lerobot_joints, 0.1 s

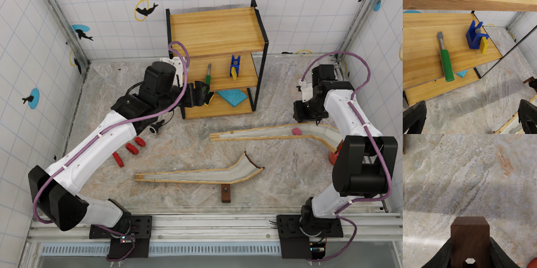R joints -3 91 71 -52 -6 -8, 348 -309 127, 30 7 -95, 10 -99 -4, 30. L joints -37 79 77 -28 1 -25, 340 50 308, 68 -52 -52, -36 -85 37, 84. Camera -179 5 951, 49 3 -87, 0 -100 -4
{"right_j1.pos": -2.8, "right_j2.pos": 91.4, "right_j3.pos": 70.5, "right_j4.pos": -52.1, "right_j5.pos": -5.8, "right_j6.pos": -7.8, "right_grip.pos": 31, "left_j1.pos": -37.4, "left_j2.pos": 79.2, "left_j3.pos": 76.5, "left_j4.pos": -28.4, "left_j5.pos": 0.8, "left_j6.pos": -25.4, "left_grip.pos": 87}

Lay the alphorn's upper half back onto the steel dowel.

{"right_j1.pos": -5.3, "right_j2.pos": 88.4, "right_j3.pos": 72.2, "right_j4.pos": -52.2, "right_j5.pos": -10.1, "right_j6.pos": -12.5, "right_grip.pos": 17, "left_j1.pos": -34.8, "left_j2.pos": 75.3, "left_j3.pos": 78.7, "left_j4.pos": -37.8, "left_j5.pos": 15.2, "left_j6.pos": -27.3, "left_grip.pos": 89}
